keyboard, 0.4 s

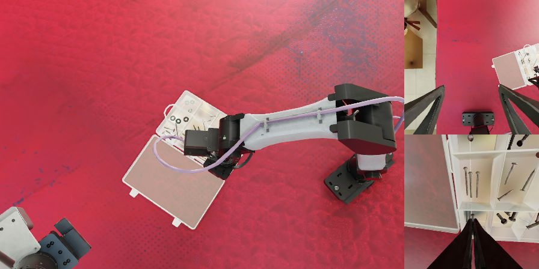R 52 893 180, -4 100 -6, 55 7 83, 2. L -273 625 -20, -26 90 35, 78 -2 63, 90. Camera 923, 0 96 29, 100 0 0

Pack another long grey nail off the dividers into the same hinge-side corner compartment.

R> f8 l1 x2
